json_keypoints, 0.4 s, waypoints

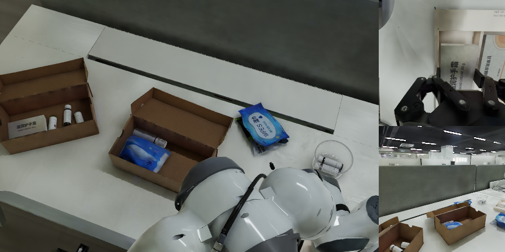R 403 -432 48, -1 2 -100, 98 19 -1, 62. Camera -11 -160 1253, 47 17 -86, 34 -94 0
{"arm": {"points": [404.9, -434.0, 168.2, 363.1, -439.5, 48.6, 443.6, -424.3, 47.8]}}

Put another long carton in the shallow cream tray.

{"arm": {"points": [409.1, -440.6, 157.3, 387.8, -444.8, 37.4, 430.0, -436.5, 37.3]}}
